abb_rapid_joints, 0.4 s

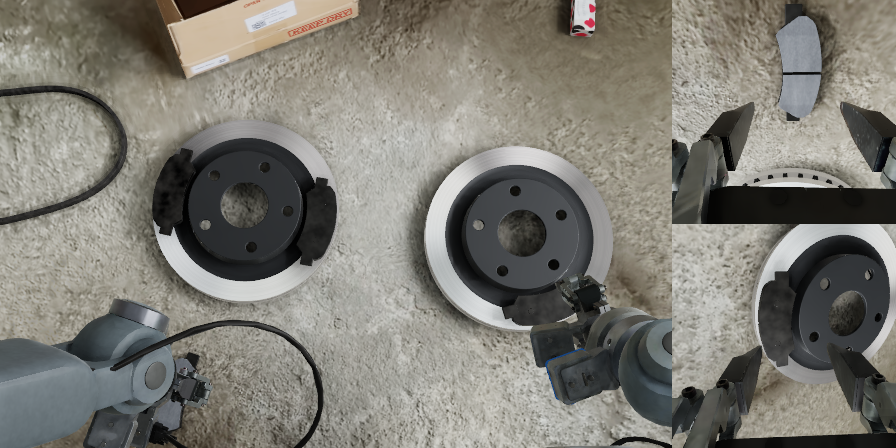R joints -106 47 19 120 -54 -27 -41, 206 -287 122, 36 -1 -93, 93 1 36, 54. L joints -8 -49 104 -100 74 -26 32, 271 196 68, 0 -1 -100, 61 79 -1, 68. Camera 135 28 1331, 20 -7 -98, -31 -95 0
T_ROB_R: MoveAbsJ [-106.1,46.7,18.8,119.5,-53.6,-27.2,-40.9], vmax, fine, tool0;
T_ROB_R: g_MoveTo 54.2;
T_ROB_L: MoveAbsJ [-7.7,-49.2,103.9,-99.9,73.9,-26.4,32.2], vmax, fine, tool0;
T_ROB_L: g_MoveTo 67.8;

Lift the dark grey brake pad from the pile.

T_ROB_R: g_MoveTo 53.6;
T_ROB_L: MoveAbsJ [-3.1,-52.6,104.1,-92.5,75.5,-24.3,29.1], vmax, fine, tool0;
T_ROB_L: g_MoveTo 68.2;
